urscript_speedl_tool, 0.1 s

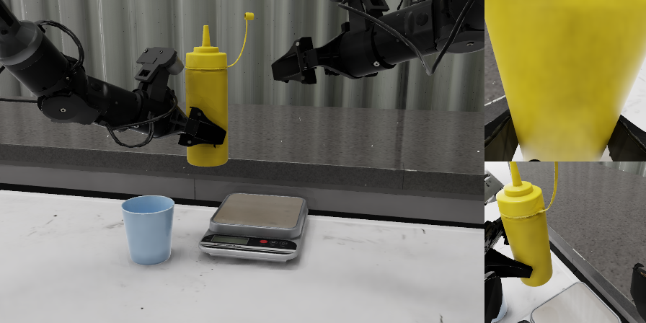R 88 65 713, -65 28 71, 74 0 67, 98. L -58 166 774, 74 38 56, 60 -1 -80, 62. Camera 336, 0 27 96, 100 0 0

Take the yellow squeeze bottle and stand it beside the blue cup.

speedl(in_tool([0.000, 0.000, 0.000, 0.00, 0.00, 0.00]), a=5) # right
rq_move(0) # right
speedl(in_tool([-0.034, -0.097, -0.094, 0.47, 0.01, -0.19]), a=5) # left
rq_move(123) # left
